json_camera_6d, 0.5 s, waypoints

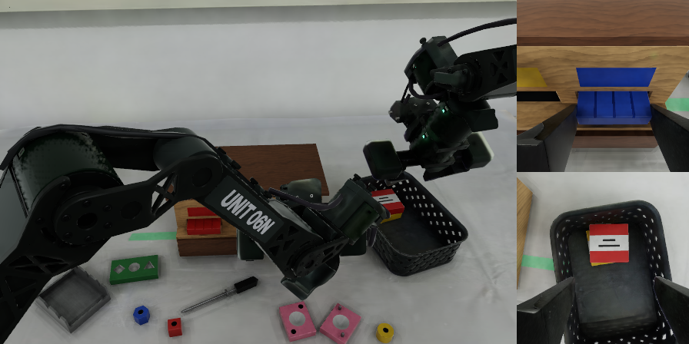R 248 11 687, -7 50 86, 98 -12 15, 65. L 58 90 685, -5 -9 99, 100 -3 4, 55. Camera 561, 0 -78 -62
{"right": {"position": [0.248, 0.011, 0.687], "rotation": [-0.182, -0.854, 0.487, 0.981, -0.124, 0.150], "gripper": 0.065}, "left": {"position": [0.058, 0.090, 0.685], "rotation": [-0.022, -0.995, -0.094, 0.999, -0.026, 0.045], "gripper": 0.055}}

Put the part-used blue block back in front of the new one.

{"right": {"position": [0.248, 0.011, 0.688], "rotation": [-0.182, -0.854, 0.487, 0.981, -0.125, 0.148], "gripper": 0.065}, "left": {"position": [0.058, 0.086, 0.688], "rotation": [-0.022, -0.995, -0.095, 0.999, -0.026, 0.045], "gripper": 0.046}}
